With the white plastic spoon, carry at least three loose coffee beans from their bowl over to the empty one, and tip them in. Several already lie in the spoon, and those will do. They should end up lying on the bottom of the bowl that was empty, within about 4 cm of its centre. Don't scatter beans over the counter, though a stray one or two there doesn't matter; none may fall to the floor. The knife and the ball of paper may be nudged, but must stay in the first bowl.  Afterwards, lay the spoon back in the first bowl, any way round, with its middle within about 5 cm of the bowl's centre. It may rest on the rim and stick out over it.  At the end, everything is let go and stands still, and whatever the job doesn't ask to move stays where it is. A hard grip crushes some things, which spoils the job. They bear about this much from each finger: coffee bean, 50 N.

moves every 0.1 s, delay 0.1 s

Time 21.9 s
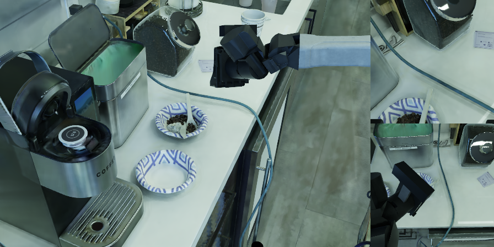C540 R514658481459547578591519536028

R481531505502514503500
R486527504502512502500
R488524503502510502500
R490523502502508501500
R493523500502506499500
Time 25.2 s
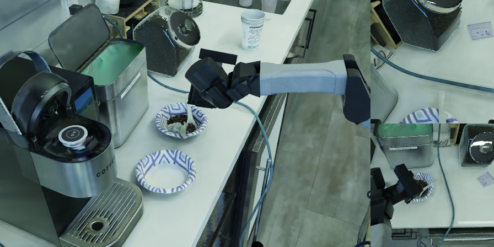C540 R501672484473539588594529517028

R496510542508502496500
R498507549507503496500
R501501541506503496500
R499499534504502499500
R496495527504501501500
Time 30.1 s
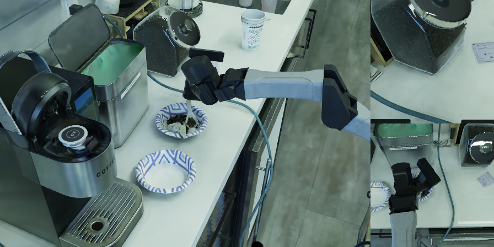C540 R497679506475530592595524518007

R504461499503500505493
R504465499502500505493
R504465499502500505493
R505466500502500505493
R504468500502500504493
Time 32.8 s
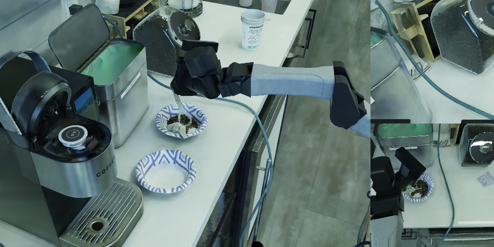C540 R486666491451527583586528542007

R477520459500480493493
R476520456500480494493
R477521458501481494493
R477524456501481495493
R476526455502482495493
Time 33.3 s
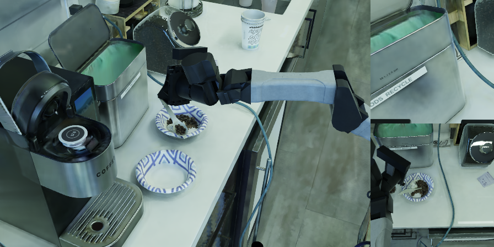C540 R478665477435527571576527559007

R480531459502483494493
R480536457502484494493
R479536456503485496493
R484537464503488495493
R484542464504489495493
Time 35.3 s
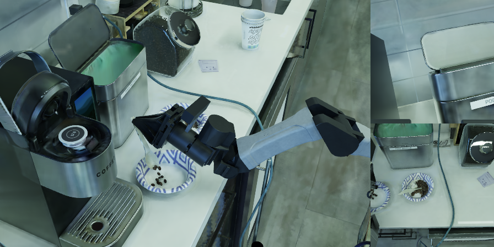C540 R465659445421462548544520587007

R512511485513501501493
R508518487511501498493
R505523488509501496493
R503525490507500495493
R499530492505499493493
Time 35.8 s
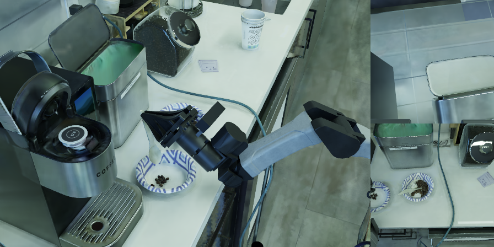C540 R471653442429447545544516588007

R498531492504499492493
R497529492503499493493
R497529493503499493493
R497528493503499494493
R497528493503499494493
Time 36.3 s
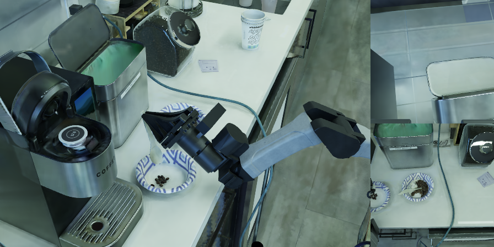C540 R471653442428446545545514588007

R497526493502498494493
R498519495502499495493
R499508498
hold
R500497501
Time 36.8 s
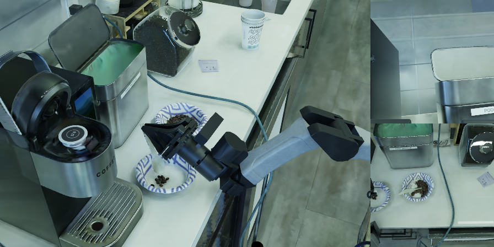C540 R470661440425450542544509589007

R500498501
R501498501
R501498501
R500498501
R500498501
R501498501
R501498501
R500498501
R500490501499500501493
R500481502
R499466505497501502493
R499449509496502504493
R502433524490505506493
R506426523490505510493
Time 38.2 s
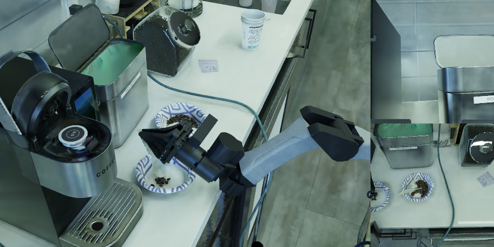C540 R468665440420458543545504589007

R510425518491504514493
R510424530488507511493
R509441543484510505493
R513446555481514504493
R516445546484513509493
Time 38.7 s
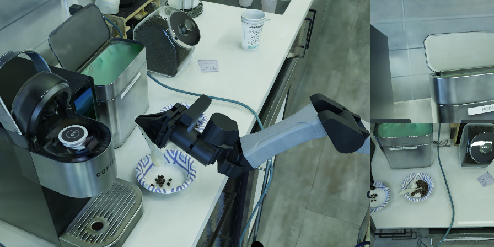C540 R467658446420468551550510586007

R519448545484514510493
R520455544484514508493
R517456535487512508493
R520454541487513510493
R523455546486515509493
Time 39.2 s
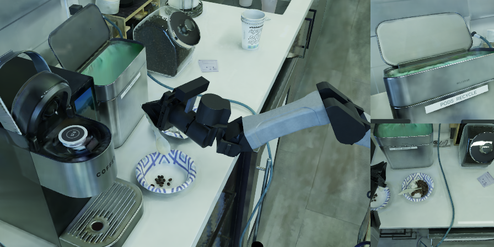C540 R470660460427483567564519575007

R522454543487514509493
R524452546488514511493
R525452547488514510493
R525454546489514510493
R525454547489514511493
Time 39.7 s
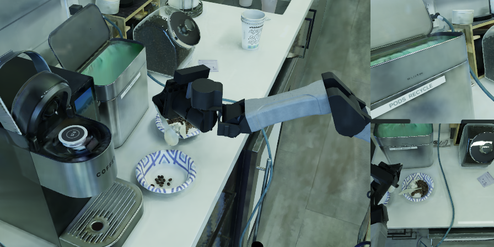C540 R476665475438500578576521561007

R526456546490514511493
R525456544491513511493
R526458543491513511493
R526460543491513511493
R526462541491512511493
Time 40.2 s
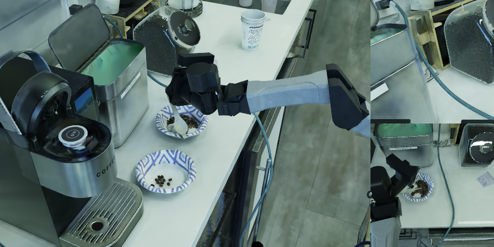C540 R484670491451516585586522546007

R525468539492512510493
R524476536493512509493
R521481532493511508493
R512492522495508506493
R504500515497506505493
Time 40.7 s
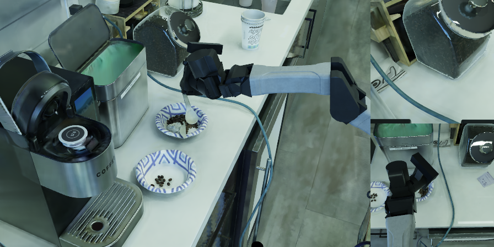C540 R494673503463528588592524531007

R500512509498504503493
R500517506498503501493
R500520506499503499493
R501518505499502499493
R501515505
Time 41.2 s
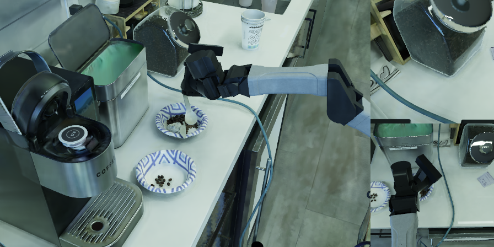C540 R494677505464530589593525529007

R501512505499502500493
R502514504
R502514504499502499493
R502515504
R502516504499502498493
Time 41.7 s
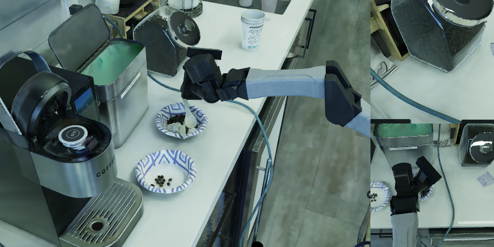C540 R494679505465530588593524529007

R502517503499502498493
R502515503
R502509504
R502505504
R502504504
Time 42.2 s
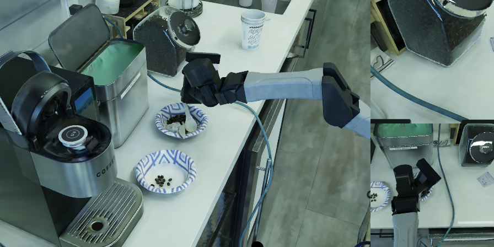C540 R494683505465532588593523528007

R502504503
R502504504
R502504503
R502503503
R502500503
R501497503
R501497503
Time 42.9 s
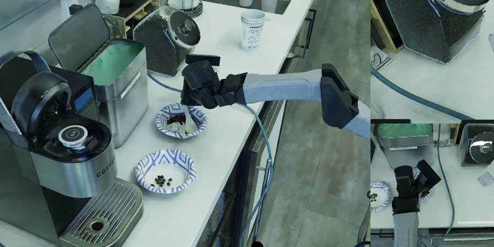C540 R494685505466532588594523527007

R500496503
R500496502
R499496502
R499496501
R499497501
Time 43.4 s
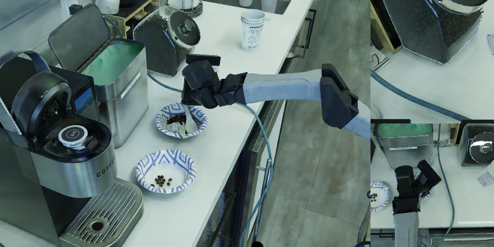C540 R494685506467532589594523527007

hold
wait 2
R500499500500500500523
R500498500500500500523
R500498500500500500520
R500499500
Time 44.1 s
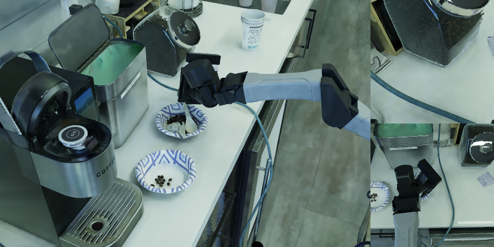C540 R494684506467532589594523527030

R500494500500500501500
R500488499
R501474499501500504500
R500461500502500507500
R506446498503500508500
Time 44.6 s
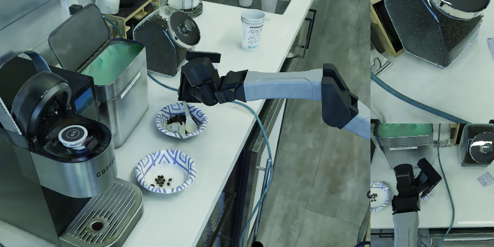C540 R494683506467532589594523527029

R511429496503500509500
R523423492502500506500
R520433493501500505500
R526444491500500501500
R523465492
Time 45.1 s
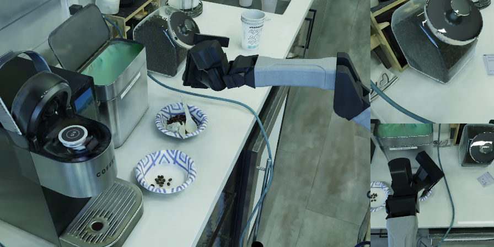C540 R498667504466530589593526527029

R520478493499500498500
R516482494
R515480495500500499500
R515476495
R513473496
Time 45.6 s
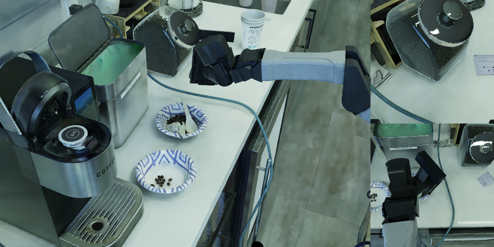C540 R503666503468533589594521526029

R511472496
R509474497
R508477497
R508478497
R508478497
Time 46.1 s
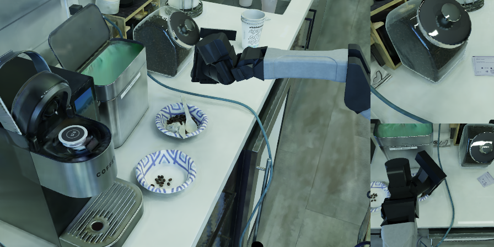C540 R504665503468533589594521526029

R506478498
R504481498
R503490499
hold
R499506499
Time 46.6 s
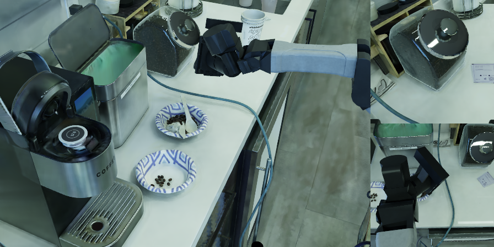C540 R506658502467531589593524526029

R499507499
R498505500
R498505500
R498504500
R498504500
R498504500
R498504500
R498504500
R498504500
R498504500
R499503500
R498503500
R499503500
R499503500
R499502500
hold
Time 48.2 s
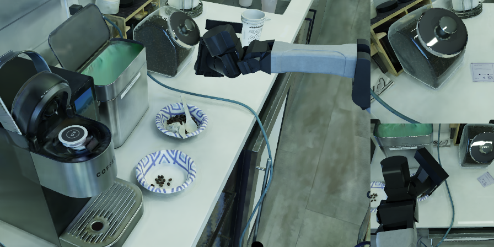C540 R506659502467531589594523526029

hold
hold
hold
hold
hold
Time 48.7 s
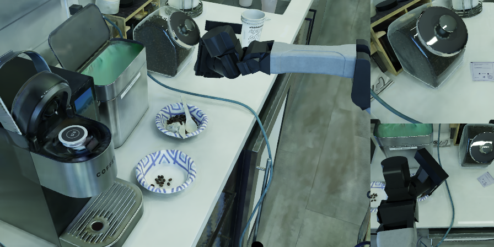C540 R506659502467532589594523526029

done
